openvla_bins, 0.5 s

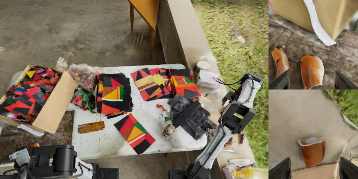R 558 105 1026, -7 62 78, 72 58 -39, 60. L -514 311 864, -36 -43 83, 91 -35 22, 55. Camera 970, 0 -56 -83

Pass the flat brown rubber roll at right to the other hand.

128 135 138 129 128 128 152 128 128 128 128 128 128 142
